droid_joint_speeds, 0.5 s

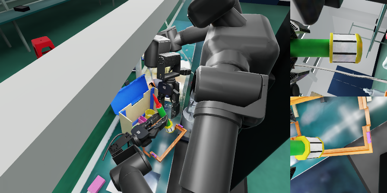R joints -60 -22 76 -122 26 -59 84, 141 69 226, -15 30 -94, -88 40 27, 65. L joints 179 115 135 -108 -126 17 78, 157 97 236, -39 -92 9, 88 -40 -27, 27. Camera 47 545 788, 29 -67 -69, -92 -40 0

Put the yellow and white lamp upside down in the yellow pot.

[0.08, 0.01, 0.02, 0.02, 0.14, -0.03, -0.06, 0.39, 0.02, 0.01, 0.03, 0.00, -0.01, -0.02, 0.02, 0.87]
